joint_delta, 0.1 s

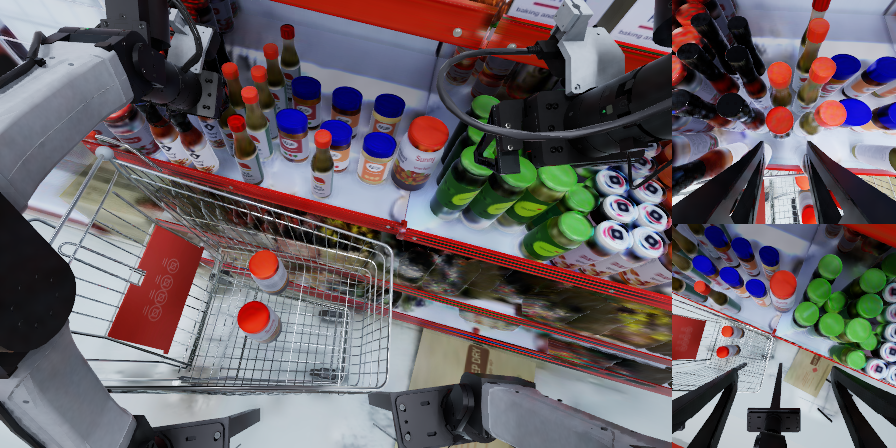R joints -12 78 97 -84 -7 -12, 277 -269 311, 45 2 -89, 2 -100 -1, 98. L joints -8 118 102 -34 8 9, 542 133 174, 62 -22 -75, -33 -94 1, 44. Camera 61 -9 583, 45 -11 -88, -12 -99 6

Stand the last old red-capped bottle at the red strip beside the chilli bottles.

L483382429454485490501
